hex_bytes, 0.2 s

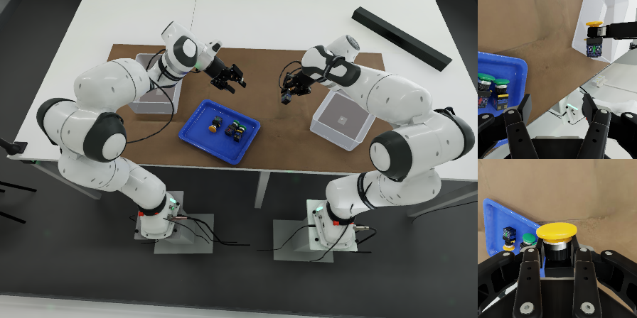R 202 890 751, -51 85 11, 83 52 -20, 31. L -8 817 712, 69 70 -16, 68 -71 -17, 66. Camera 1078, -1 90 43, 100 1 0

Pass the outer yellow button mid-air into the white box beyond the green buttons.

8899EA6EE70A806801FFE8037F9801800800800405
